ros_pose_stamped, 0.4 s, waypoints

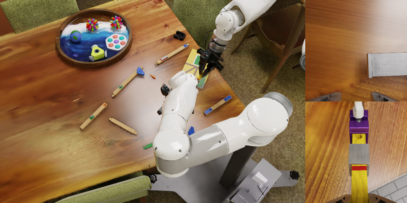R 360 -33 126, 3 35 -94, 100 -9 -1, 12. L 357 199 73, 25 -4 -97, -17 -99 0, 22. Camera -33 693 1204, 36 -36 -86, -71 -70 0
right_pose: {position: {x: 0.3596, y: -0.0334, z: 0.1257}, orientation: {x: -0.727, y: -0.663, z: -0.130, w: 0.122}}
right_gripper: {position: 0.0119}
left_pose: {position: {x: 0.3567, y: 0.1987, z: 0.0732}, orientation: {x: 0.988, y: -0.082, z: 0.130, w: 0.012}}
left_gripper: {position: 0.0224}

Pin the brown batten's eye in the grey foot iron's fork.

right_pose: {position: {x: 0.3244, y: -0.1498, z: 0.0705}, orientation: {x: -0.661, y: -0.654, z: -0.260, w: 0.260}}
right_gripper: {position: 0.0000}
left_pose: {position: {x: 0.3559, y: 0.1984, z: 0.0776}, orientation: {x: 0.988, y: -0.082, z: 0.130, w: 0.011}}
left_gripper: {position: 0.0230}
